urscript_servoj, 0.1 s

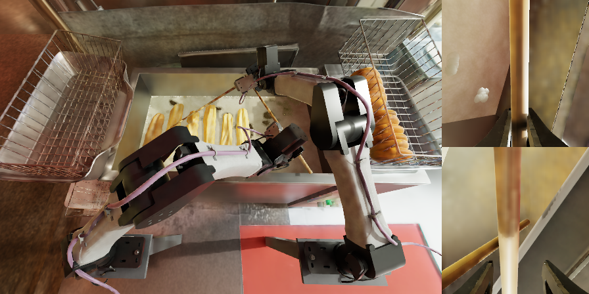R joints 18 156 120 -1 7 -111, 659 -119 187, 79 12 -60, 46 52 72, 37. L joints -61 142 95 10 -2 -88, 314 -235 189, 42 -67 -61, 28 -55 79, 9. Camera 62 2 735, 42 2 -91, 2 -100 -1
servoj([0.3083, 2.7149, 2.0916, -0.0249, 0.1272, -1.9317]) # right
rq_move(148) # right
servoj([-1.0620, 2.4863, 1.6566, 0.1687, -0.0419, -1.5441]) # left
rq_move(228) # left

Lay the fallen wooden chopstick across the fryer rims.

servoj([0.3046, 2.7192, 2.1026, -0.0493, 0.1216, -1.9163]) # right
rq_move(152) # right
servoj([-1.0619, 2.4910, 1.6599, 0.1650, -0.0428, -1.5456]) # left
rq_move(255) # left
